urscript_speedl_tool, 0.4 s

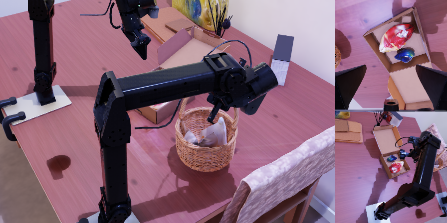R 137 587 791, -4 55 84, 49 -72 50, 15. L -89 630 1055, 22 98 -4, -32 11 94, 87. Camera 854, 0 64 77, 100 0 0

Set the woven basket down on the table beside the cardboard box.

speedl(in_tool([0.012, 0.021, -0.013, -0.01, 0.00, -0.02]), a=5) # right
rq_move(255) # right
speedl(in_tool([-0.008, -0.022, -0.079, 0.17, -0.24, -0.63]), a=5) # left
rq_move(109) # left
